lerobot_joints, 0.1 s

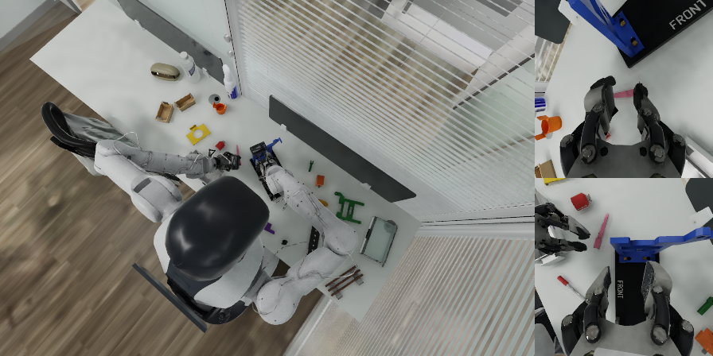R joints 1 -73 -17 -97 -4 16 30, 396 138 177, 27 63 -73, 91 -41 -2, 47. L joints 98 -16 -53 -122 71 12 -13, 328 250 90, 69 -36 -63, -70 -57 -43, 24. Camera 139 -96 1312, 17 13 -98, 63 -77 1
{"right_j1.pos": 0.7, "right_j2.pos": -72.6, "right_j3.pos": -16.8, "right_j4.pos": -97.0, "right_j5.pos": -3.7, "right_j6.pos": 16.3, "right_j7.pos": 30.1, "right_grip.pos": 39, "left_j1.pos": 98.5, "left_j2.pos": -15.6, "left_j3.pos": -52.9, "left_j4.pos": -121.8, "left_j5.pos": 71.1, "left_j6.pos": 12.4, "left_j7.pos": -13.2, "left_grip.pos": 20}

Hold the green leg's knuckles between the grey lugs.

{"right_j1.pos": 0.6, "right_j2.pos": -65.2, "right_j3.pos": -16.5, "right_j4.pos": -100.2, "right_j5.pos": -4.0, "right_j6.pos": 16.7, "right_j7.pos": 33.7, "right_grip.pos": 35, "left_j1.pos": 102.8, "left_j2.pos": -8.0, "left_j3.pos": -58.3, "left_j4.pos": -127.1, "left_j5.pos": 45.6, "left_j6.pos": 15.2, "left_j7.pos": -10.3, "left_grip.pos": 20}
